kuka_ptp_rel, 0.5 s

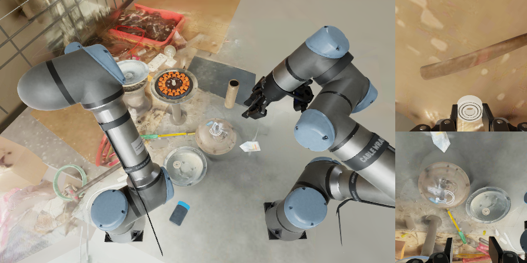R joints -41 -52 -119 -78 100 155, 272 -126 363, 11 39 -91, -97 26 0, 45. L joints -59 -122 -97 -51 76 269, 638 456 18, 11 -22 -97, 85 53 -2, 31. Camera -181 44 973, 52 -2 -85, -1 -100 1

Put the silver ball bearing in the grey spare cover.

R: GRIP(45.1)
L: PTP_REL {A1 0.20, A2 0.81, A3 0.23, A4 -0.98, A5 0.01, A6 0.20}
L: GRIP(0.3)
